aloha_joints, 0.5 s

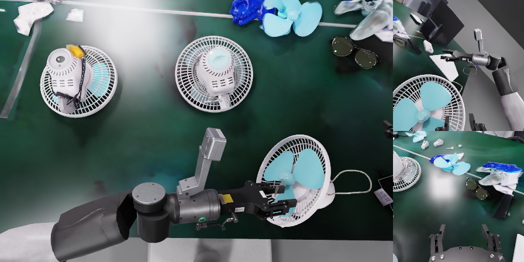R joints -22 24 47 -110 0 34 68, 371 -425 162, 76 30 -57, 38 -93 1, 70. L joints -17 41 69 -127 -75 18 5, 203 -149 190, 12 -96 -25, -67 -26 70, 39. Camera 147 -4 851, 27 4 -96, 1 -100 -4
[-0.292, 0.710, 1.204, -2.210, -1.310, 0.319, 0.083, 0.56, -0.384, 0.418, 0.826, -1.926, -0.002, 0.602, 1.181, 1.00]

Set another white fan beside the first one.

[-0.288, 0.688, 1.225, -2.211, -1.282, 0.317, 0.097, 0.54, -0.384, 0.418, 0.826, -1.926, -0.002, 0.602, 1.181, 1.00]
